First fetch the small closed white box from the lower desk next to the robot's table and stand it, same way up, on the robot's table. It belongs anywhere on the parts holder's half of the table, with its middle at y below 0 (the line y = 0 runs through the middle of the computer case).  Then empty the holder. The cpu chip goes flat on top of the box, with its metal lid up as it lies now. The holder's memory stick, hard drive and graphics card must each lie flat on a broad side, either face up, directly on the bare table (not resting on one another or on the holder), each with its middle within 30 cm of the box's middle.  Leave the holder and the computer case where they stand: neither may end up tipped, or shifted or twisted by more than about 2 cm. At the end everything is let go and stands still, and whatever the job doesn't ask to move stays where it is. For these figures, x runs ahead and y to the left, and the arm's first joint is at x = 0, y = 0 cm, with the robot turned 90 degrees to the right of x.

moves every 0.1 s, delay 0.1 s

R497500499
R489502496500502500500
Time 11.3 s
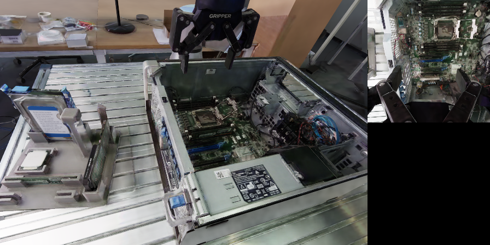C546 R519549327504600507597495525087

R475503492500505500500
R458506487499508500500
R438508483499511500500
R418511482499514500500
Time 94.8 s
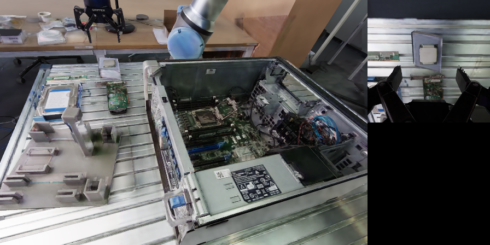C546 R442578406500600500596499529087

done
